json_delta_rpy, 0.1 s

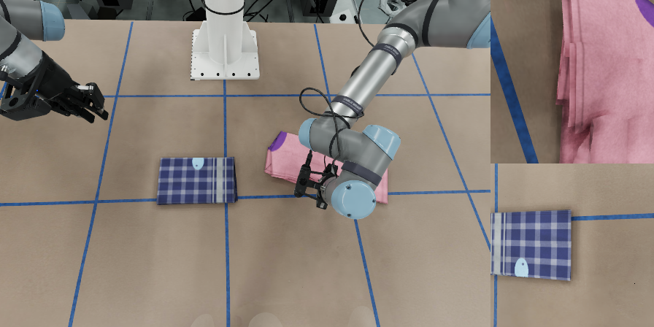R 462 -316 252, 0 30 -95, -1 -95 -30, 37. L 580 286 43, -43 14 -89, -84 29 46, 12. Camera 851 -5 809, -41 7 -91, 5 100 5

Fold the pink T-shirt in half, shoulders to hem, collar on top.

{"right": {"position": {"x": -2.1, "y": 11.3, "z": -2.5}, "rotation": {"roll": -0.6, "pitch": -0.2, "yaw": 0.0}}, "left": {"position": {"x": 1.1, "y": 1.0, "z": 1.8}, "grip": 0.34}}
